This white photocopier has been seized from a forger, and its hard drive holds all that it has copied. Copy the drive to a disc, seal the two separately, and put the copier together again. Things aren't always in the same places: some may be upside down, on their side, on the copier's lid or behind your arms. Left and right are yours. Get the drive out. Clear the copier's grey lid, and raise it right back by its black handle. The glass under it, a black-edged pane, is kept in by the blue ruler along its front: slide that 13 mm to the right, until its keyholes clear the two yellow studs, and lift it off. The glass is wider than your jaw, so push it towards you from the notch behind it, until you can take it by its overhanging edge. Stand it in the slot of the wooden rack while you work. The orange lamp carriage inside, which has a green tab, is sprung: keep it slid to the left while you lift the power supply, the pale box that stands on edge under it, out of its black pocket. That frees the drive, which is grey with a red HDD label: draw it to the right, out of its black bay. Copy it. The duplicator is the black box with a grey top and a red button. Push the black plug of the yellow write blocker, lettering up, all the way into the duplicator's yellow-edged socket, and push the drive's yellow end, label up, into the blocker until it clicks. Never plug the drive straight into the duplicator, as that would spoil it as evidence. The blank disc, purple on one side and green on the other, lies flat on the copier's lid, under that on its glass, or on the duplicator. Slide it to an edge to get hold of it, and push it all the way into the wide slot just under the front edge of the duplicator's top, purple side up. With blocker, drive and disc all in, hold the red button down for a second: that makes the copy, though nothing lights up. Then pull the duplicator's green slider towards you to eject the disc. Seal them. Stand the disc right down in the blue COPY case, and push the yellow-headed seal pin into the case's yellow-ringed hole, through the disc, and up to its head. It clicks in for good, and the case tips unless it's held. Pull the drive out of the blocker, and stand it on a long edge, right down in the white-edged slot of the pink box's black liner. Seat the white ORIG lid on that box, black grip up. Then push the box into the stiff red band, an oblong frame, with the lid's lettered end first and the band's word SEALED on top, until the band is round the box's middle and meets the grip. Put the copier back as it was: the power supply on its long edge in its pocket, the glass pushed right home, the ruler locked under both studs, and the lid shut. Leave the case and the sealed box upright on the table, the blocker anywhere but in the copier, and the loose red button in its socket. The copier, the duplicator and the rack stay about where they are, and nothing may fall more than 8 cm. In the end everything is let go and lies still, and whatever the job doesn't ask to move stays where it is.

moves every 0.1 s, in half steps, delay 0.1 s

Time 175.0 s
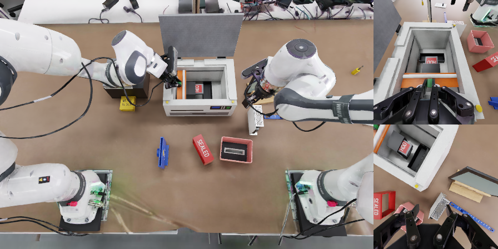C571 R567692344496600504584501554075e640566267 L488707376553585500499501400015e387584310

R394498551497444505500
R416506541497460503500
R414508541497460503500
R410508542497458503500
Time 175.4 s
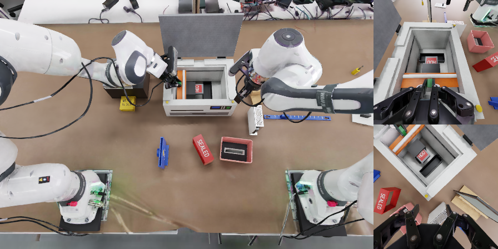C571 R557689350494600505569501573075e633567271 L488707376553585500499501400015e387584310

R419506536495464504500
R410508540497462505500
R402510544497458505500
R413512537497462505500
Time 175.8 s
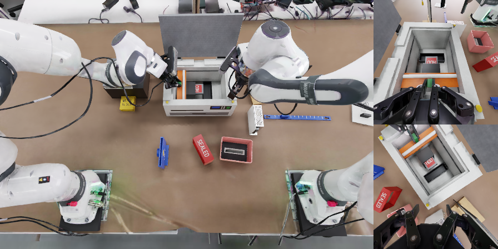C571 R548688356493600504555500584075e625569275 L488707376553585500499501400015e387584310

R408516541497460505500
R403518546497456505500
R414518541495462505500
R410522549497460505500
